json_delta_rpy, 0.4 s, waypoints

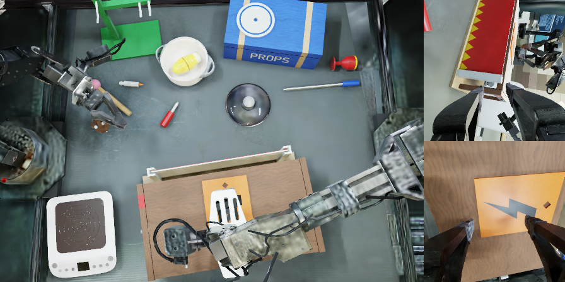R -163 -18 158, 15 2 -99, 98 11 15, 63. L 56 213 132, -53 -79 -30, -15 -26 95, 27. Camera -163 12 949, 21 1 -98, -2 -100 -1

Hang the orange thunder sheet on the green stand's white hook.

{"right": {"position": {"x": 1.5, "y": 0.3, "z": -14.4}, "rotation": {"roll": -0.1, "pitch": -0.2, "yaw": -0.1}, "grip": 1.00}, "left": {"position": {"x": 0.0, "y": -0.1, "z": 0.1}, "rotation": {"roll": 0.1, "pitch": 0.0, "yaw": -0.1}, "grip": 0.42}}
